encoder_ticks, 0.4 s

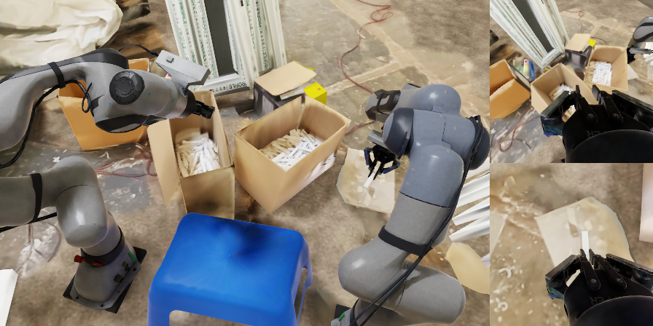R joints -3 43 3 -95 7 113 15, 564 -354 15, -41 15 -90, 34 94 1, 15. L joints -50 -62 8 -163 40 135 130, 328 172 414, 68 -16 -72, -24 -97 -1, 36. Camera -432 -172 1184, 61 18 -77, 28 -96 0
2009,2534,2087,971,2124,3336,2224,15,1477,1344,2136,190,2501,3581,3523,36

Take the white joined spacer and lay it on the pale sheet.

2008,2527,2087,960,2123,3339,2225,0,1477,1345,2136,191,2501,3581,3523,36
